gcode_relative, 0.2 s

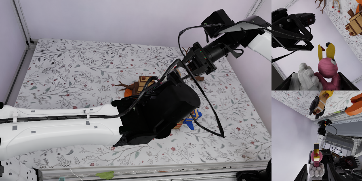R 275 -38 298, -32 81 -49, -79 -51 -34, 36. L 228 26 315, 92 -33 -21, 3 58 -81, 72. Camera -122 206 699, 62 -18 -77, -10 -98 15

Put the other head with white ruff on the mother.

T1 G91 G1 X-3.2 Y10.8 Z-7.2 A0.0 B0.5 C-0.1 S35.9
T2 G91 G1 X0.0 Y0.0 Z0.0 A0.0 B0.0 C0.0 S58.5
